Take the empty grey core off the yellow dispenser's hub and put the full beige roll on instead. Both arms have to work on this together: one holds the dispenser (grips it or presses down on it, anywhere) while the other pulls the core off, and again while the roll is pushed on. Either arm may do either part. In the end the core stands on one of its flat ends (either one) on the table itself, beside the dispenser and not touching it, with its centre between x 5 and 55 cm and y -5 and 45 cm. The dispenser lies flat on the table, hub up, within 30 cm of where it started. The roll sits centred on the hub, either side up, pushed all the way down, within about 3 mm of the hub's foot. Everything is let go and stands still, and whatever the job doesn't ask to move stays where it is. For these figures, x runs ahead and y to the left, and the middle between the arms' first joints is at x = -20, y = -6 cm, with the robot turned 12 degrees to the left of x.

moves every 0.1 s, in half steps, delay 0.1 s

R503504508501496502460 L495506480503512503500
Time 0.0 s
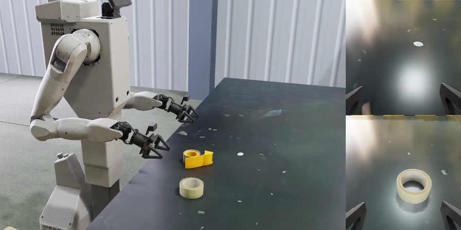C520 R491683629589535469467501406089e342675686 L531687744588536468467499406089e380675792

R508504512499494503460 L494512466506522504500
R515508524499488503460 L493516451510530505500
R520510533499484503468 L498514452512532504500
R522516537498480505484 L497518448513534506500
R524516538498480505495 L497516450513534506500
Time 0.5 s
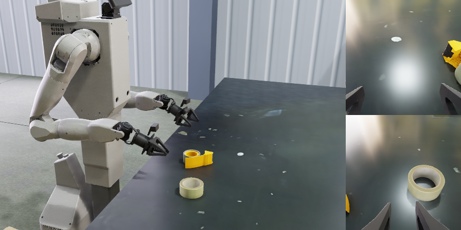C520 R493687636590538477475502403026e342675683 L528690732577542451446500416089e386676800

R526516537496478506500 L498516452512534504500
R526518537496478506500 L500516451514534504500
R527518539498478505500 L500518451514534504500
R525518536498480505500 L500516453512534504500
R526520537498480505500 L503514454512534504500
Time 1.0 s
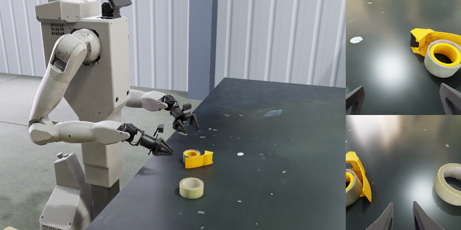C520 R499692648590543494493501400023e344676675 L524694717555550433423502437089e402677811

R526520537496480506500 L503516454514532504500
R525522536496480506500 L505514454513532502500
R527520533498480505500 L505512456511532502500
R518512515497488503500 L514508478508518499500
R515506507496490501500 L516506484508514499500
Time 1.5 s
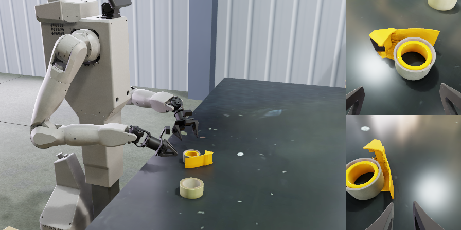C520 R504699659587548509510502400023e348678668 L521698703531557424407500463089e422677816

R514508510498490501500 L508512480507516502500
R513508512499490503500 L498516475508520504500
R512504504498494501500 L514504486506512498500
R509500501 L514502493506508498500
R508498499497496499500 L510506492506508498500
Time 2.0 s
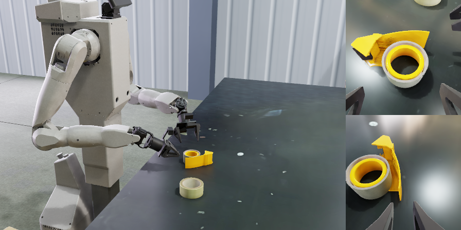C520 R506701663585550515516502401023e351679665 L520700697519561423403500476089e433676815

R506500500 L506508492504508501500
R508498497497496499500 L508506493504508501500
R508498497 L511504494504506499500
R508498497497496499500 L509504495506506498500
R507496495 L508504499
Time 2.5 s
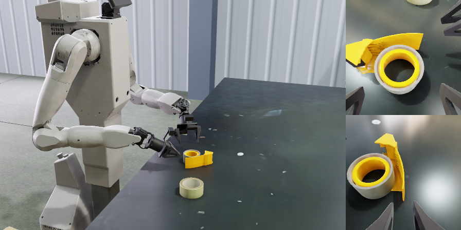C520 R506703665585551517518503402023e351679664 L519701693512562423401499484089e438676814

R506496494 L510504505
R506494492 L512504509
R504494492 L510506509
R504496494 L506502506
R503498497 L503500503
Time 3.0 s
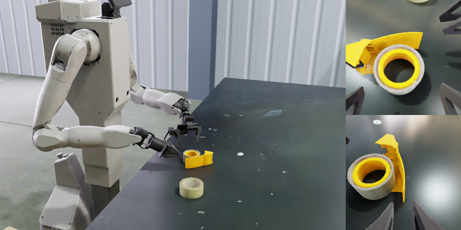C520 R507702664585550517519502402023e352679664 L519701693511564424401499485089e440675814

hold
hold
hold
R510514503 L504518492
R520528503499502503500 L507538483
R529536505 L509550471
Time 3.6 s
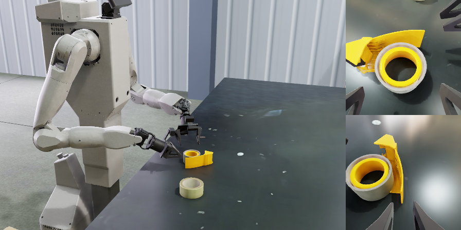C520 R508704664585551517519501402023e353679663 L520703693512564424401500484089e440675814

R533530510 L506548462496502501500
R535524509 L505532454
R534520505 L507522455
R531514504 L506512458
R525512504 L503508461
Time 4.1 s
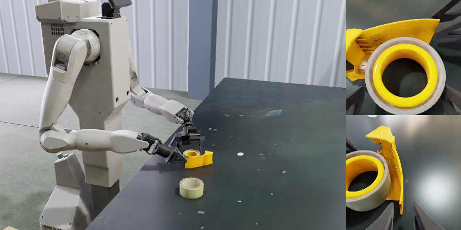C520 R515711665584552517519501402023e360681664 L523714687511565424401499485089e442677807

R518508504 L499504468
R511506502 L498502477
R507502502499502498476 L499500485
R503500503501502497476 L499498490
R501500504502500499489 L497498491
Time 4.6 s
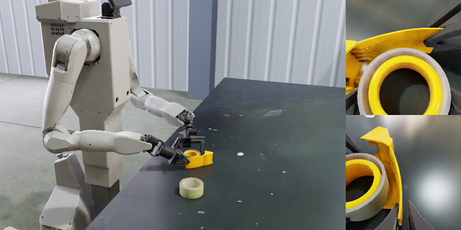C520 R518713666585551516519500402007e363682665 L523715683511564424401499485089e443678803

L497496491
L497496491
L497496491
L497498492498500501481
L499498496500500500481
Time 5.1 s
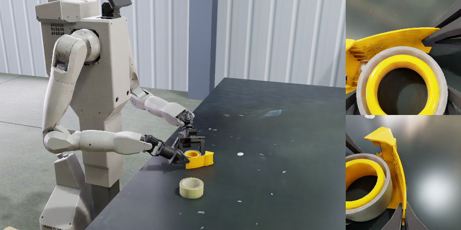C520 R518713666585551516519500402003e363682665 L523715682511564424401499485087e443679803

L499500498500500500487
L499500498500500500487
L498500501500500500487
L497492499
L500484500
L500472500
L501462502
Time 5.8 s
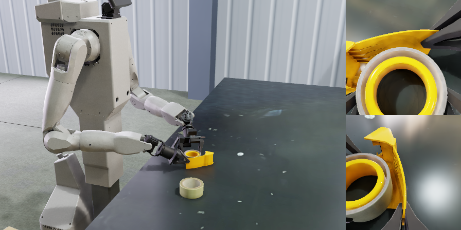C520 R518713666585551516518500402003e363682665 L523714681511564424401499484084e443679802

L503458501
L503458501
L503474503
L502476506
L502476506
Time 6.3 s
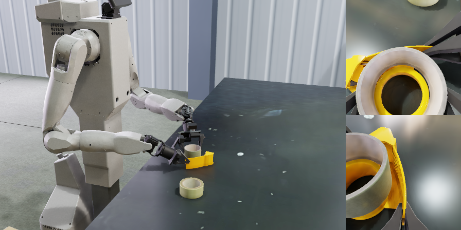C520 R518713665585551516518500402003e363682665 L523706681512564424401500484084e444678803

L502474506
L501476504
L503486508
R501500496 L505488509
R501500496 L505488509
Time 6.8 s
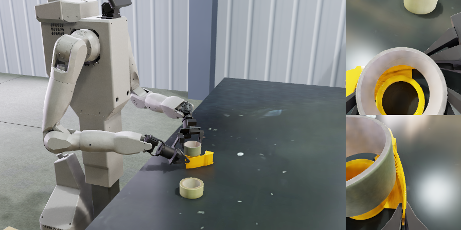C520 R518713666585551517519501402003e363682665 L523701680511563423401500485084e445678803

R501500496 L505484509
L503488509
L503494509
L503500508
L503502508
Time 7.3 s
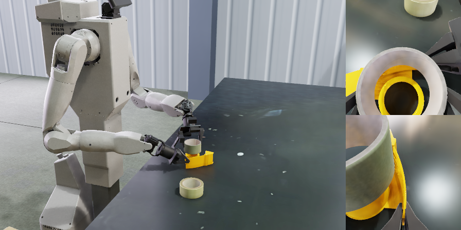C520 R518713666585551517519501402003e363682665 L523699680512563423401500485084e446678803

L503502508
L503502508
L503500508
L501500504
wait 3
L505500520500502500490
L510500541500506500490
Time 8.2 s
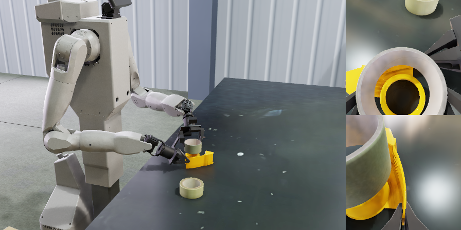C520 R518713666585551517519501402003e363682665 L523699681511564424401499485084e446677805

L521502567500508500490
L525506578501510497490
L520506576502510499490
L516510575502510499490
L519508576502510499490
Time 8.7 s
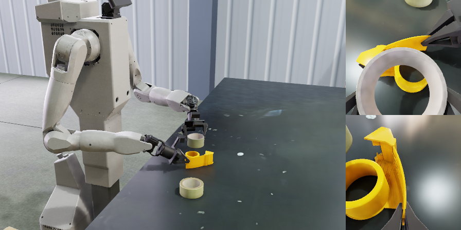C520 R518713666585551517519501402003e363682665 L527697696505563422400500494084e450672816

L519508572502510499490
L518522570502510499490
L517534566502514499490
L508532546503508501490
L505542526503506501490
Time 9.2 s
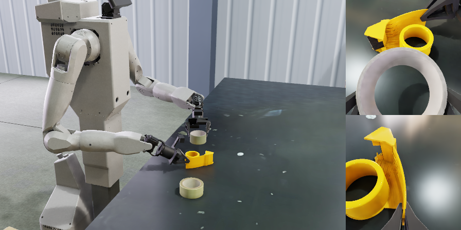C520 R518713666585551517519501402003e363682665 L532701712497563422400500504084e452666826

L498552507500510500490
L498558501500510500490
L502554499500506500490
L504534492
L500526489
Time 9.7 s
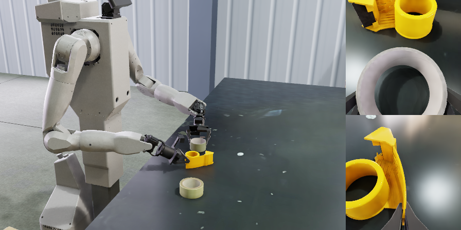C520 R518713666585551517519501402003e363682665 L532713716492564424400500510084e453666826

R500500500500500500517 L497520492
R500500500500500500517 L497514492
R494482500500500500514 L498508494
R487464498 L498504494
R478442497 L498504494500500500514
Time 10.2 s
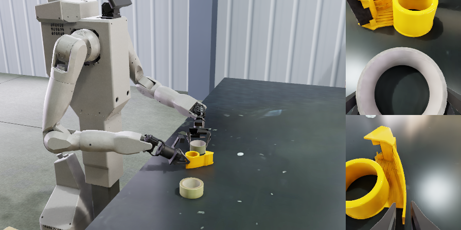C520 R518710666585551517519501402018e363682665 L532716715492563423401500511084e453667825

R471434495 L497504492500500500507
R478460497 L498504494500500500506
R488488472496488506516 L499488504
R491502444494474513516 L502472516
R495500438491482510510 L504478518
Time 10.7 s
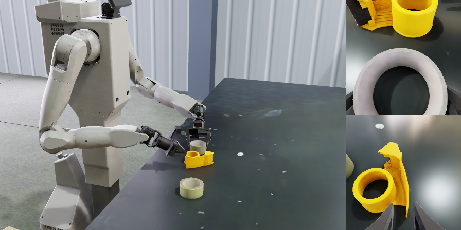C520 R513702666582553523525502403028e360681660 L532715714492563423401500511089e453667824

R502490429489484506500 L504460518
R498494446493478509500 L500444519
R495496457494478508500 L500442517
R498498435490482508500 L509450488504504499500
R498494435493478509500 L511460460506508500500
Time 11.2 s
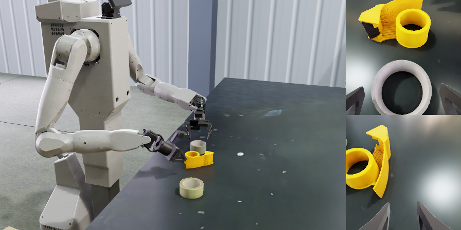C520 R512702651573560532541499409032e364676638 L532704716492563423401500511089e454665827

R500494445492480507500 L516462454504508499500
R500494441492480507500 L526468442501506496460
R496494442493476509500 L526484436503508497460
R498496448493480509500 L519492434502508499460
R501492436490482508500 L520488431502506499460
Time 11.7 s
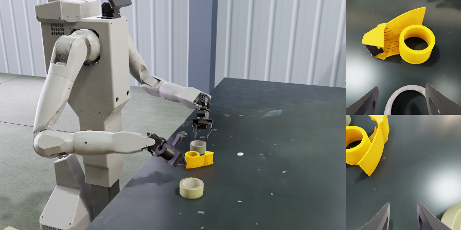C520 R511702637559568543560499420032e370668618 L535699702486566427402500519039e465665818

R499492439492478507500 L525494432504506499461
R498494446494478506500 L523496434504508499477
R500494441492482507500 L521492440502506499500
R501494449494484506500 L518492449502506499500
R501494460494484506500 L517496458
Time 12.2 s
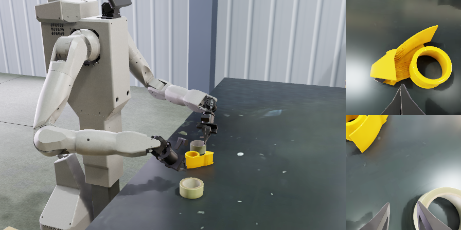C520 R510701625546574549573500431032e375659605 L539699688482569430403500525000e473666805

R501494466495488504500 L513498464502504499500
R501496474496492501500 L508498474
R499498479496492501500 L506496481
R497500484497492503500 L505496485
R498498484497492503500 L506500487500502500500
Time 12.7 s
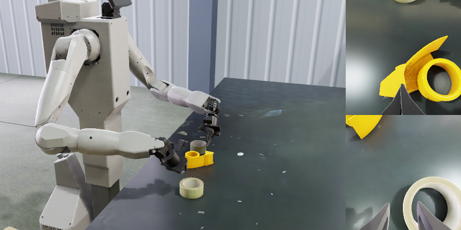C520 R510701620541576551578500437032e379655600 L541699682481569431404500526000e477665799

R502496480497494503500 L504500486
R500496481499494503500 L504498486501502497500
R500496483498494501500 L504498486
R499498490 L503498490
L502498495
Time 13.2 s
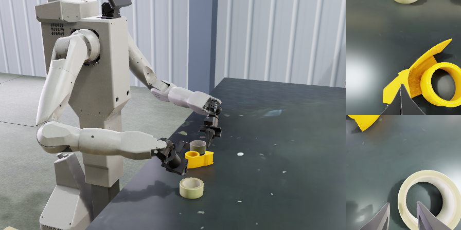C520 R510700616537577552581501441032e381653598 L542699680480570431404500528000e478665796

hold
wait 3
R503518509 L502512499
R506534517501498502500 L504526501501502502500
R507542519 L503528501
R510542522 L502522499
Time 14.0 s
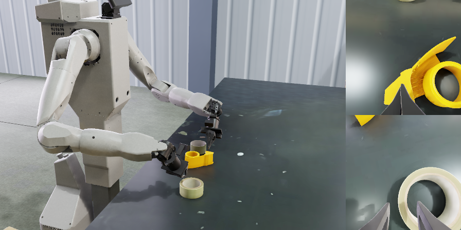C520 R509705617535578552582502442032e382654599 L543702680480570432404499528000e478665795

R510534511 L502514499
R506530506 L499514498
R505518502 L497514499
R505512502 L497516499
R505506502499500498467 L497510499
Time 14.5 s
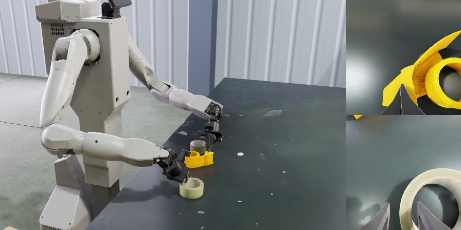C520 R510712619535578552582502442032e384657601 L543706679479570432404499529000e478666794

R505502502499500498467 L498506501
R503500503500500500480 L498506501
R501500504500500500485 L498506501
R501500504500500500485 L500504500
R501500502500500500485 L500504500
R501478502 L500504500
R501456502 L501504502
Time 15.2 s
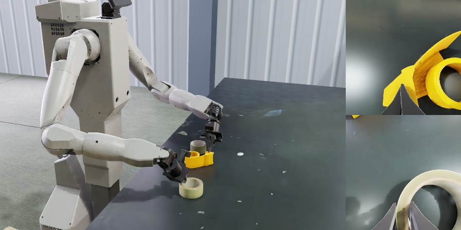C520 R511712619535578551582501442016e384657601 L543706679479570432404499529000e478666794

R501434502 L499504503
R504418499 L499504503
R506412494
R506432523
R508454552
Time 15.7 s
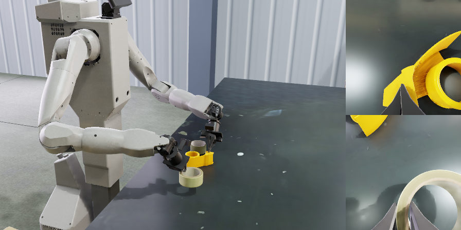C520 R511698621535579551582502442016e383654599 L543706679479570432404499529000e478666793

R506466566
R505482575
R509490573
R510496575
R507496549
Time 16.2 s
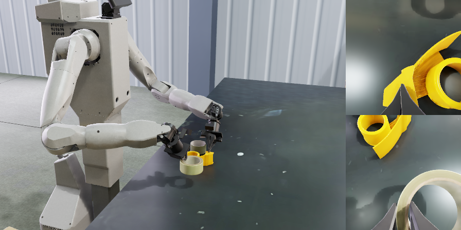C520 R512693638535579551582502442016e385657602 L543706679479570432404500529000e478666794

R505494549
R506496559
R507494574
R505494556
R507494555
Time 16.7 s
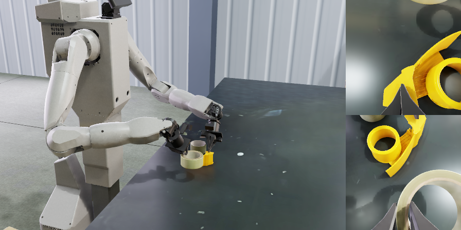C520 R512694652534579551582502442016e387661607 L543706679479570431404500529000e478666794

R511494555
R510494569
R507492557
R507492555
R511492555
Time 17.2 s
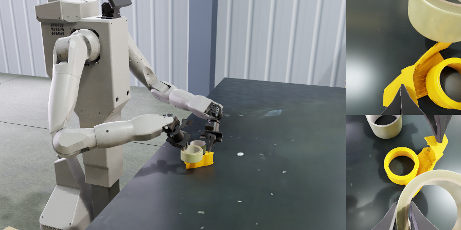C520 R513694668533578552582503443016e390666613 L543706679479570431404500529000e478666794

R511492568
R509490554
R507492550
R510492545
R509492543
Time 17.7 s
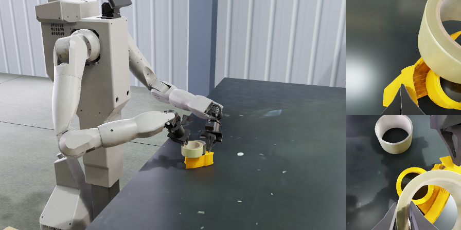C520 R514695679534579552582503443016e393669619 L543706679479570431404500529000e478666794

R507490544
R506492536e509516531
R506494517e504512524
R505494515
R501496515
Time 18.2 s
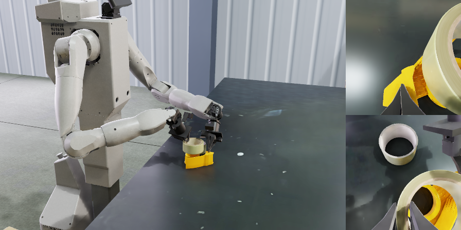C520 R516694687535579551582501443016e396672625 L543706679479570431404500529000e478666794

R501496515
R502496516
R502496518
R503496516e502512523
R503496509e500512523
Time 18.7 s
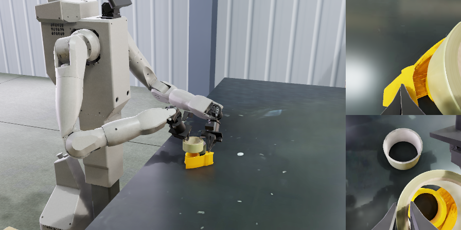C520 R516694691534579551582501443016e397673627 L543706679479570431404500529000e478666794

R501496508
R498500505
hold
R501496497
R501496497
R501496497
hold
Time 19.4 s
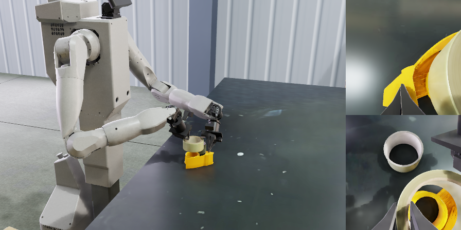C520 R516694692535579551582501442016e397674629 L543706679479570431404500529000e478666794

hold
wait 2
R497512492503500501490 L500502500
R495524487505500502490 L500504500
R494532489 L500504500
R494534494 L500504500
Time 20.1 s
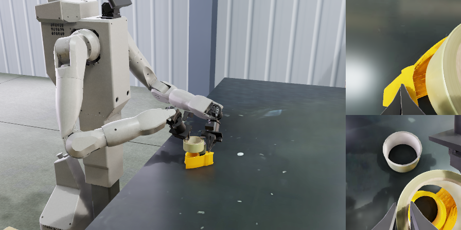C520 R516695691535577553582502443016e396675630 L543706679479570431404500529000e478666794

R496530499 L500504500
R500526500 L500504500
R500530500e493510524
R501532502e492512526
R498534507
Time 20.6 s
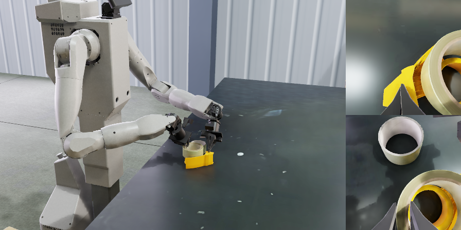C520 R516702689535578553582503443016e393676632 L543706679479570431404500529000e478666794

R499534504 L500504500
R498526501
R499518503
R501508504
R501504504e500504513
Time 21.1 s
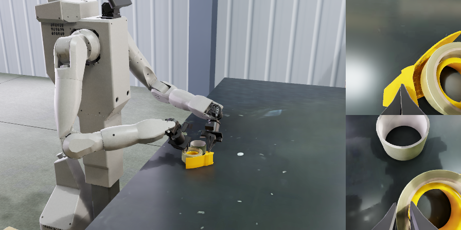C520 R515708690534578553582504442016e391677635 L543706679479570431404500529000e478666794

R501500504500500500514e502504512
R501500504501500502509
R499502504501498502507
hold
hold
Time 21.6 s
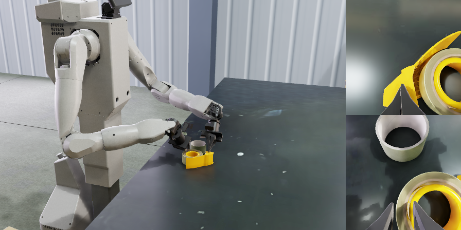C520 R515708690534578553582504443023e392678636 L543706679479570431404500529000e478666794

hold
R497492499
R495484498
R497488497500502500476
R497492499500500500476
R499506498500500500489
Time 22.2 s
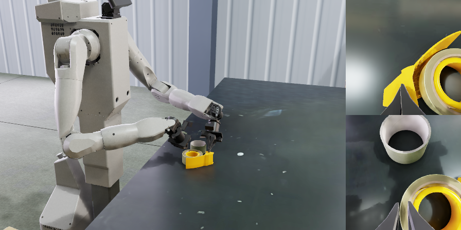C520 R515706691534577554582504443006e392678636 L543706679479570431404500529000e478666794

R499514496e494508519
R499516498e493510524
R499518503
R495514510
R496508506
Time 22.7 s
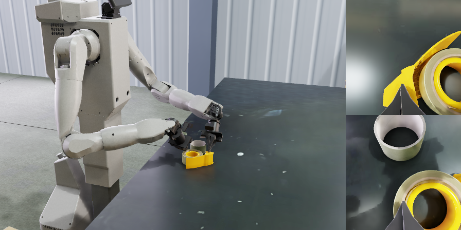C520 R515707689534577553582503442000e391678638 L543706679479570431404500529000e478666794

R498496501
R498488501
R498484501e500504511
R498482501e499504515
R503482501
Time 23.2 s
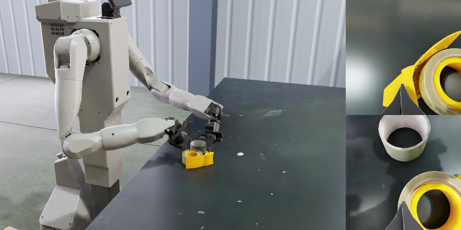C520 R515705689534578553582503443000e391679638 L543706679479570431404500529000e478666794

R498486505
R497488503
R498488501
R498494501
Re498504513
